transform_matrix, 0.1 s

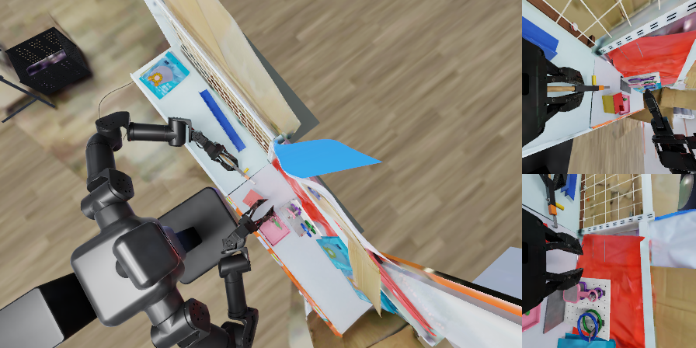R 442 -88 166, 95 16 -28, 17 -99 -1, 35. L 400 160 49, 27 -82 -50, -96 -26 -9, 16. Camera 418 -52 1194, 6 10 -99, 84 -55 0
right matrix: 0.277 0.165 0.947 0.442 0.037 -0.986 0.161 -0.088 0.960 -0.009 -0.279 0.166; gripper: 0.035
left matrix: 0.056 -0.961 0.272 0.400 -0.502 -0.263 -0.824 0.160 0.863 -0.090 -0.497 0.049; gripper: 0.016

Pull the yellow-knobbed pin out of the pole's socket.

right matrix: 0.303 0.184 0.935 0.441 0.034 -0.983 0.182 -0.077 0.952 -0.023 -0.304 0.170; gripper: 0.034
left matrix: 0.023 -0.957 0.290 0.402 -0.509 -0.261 -0.820 0.160 0.860 -0.129 -0.493 0.055; gripper: 0.000
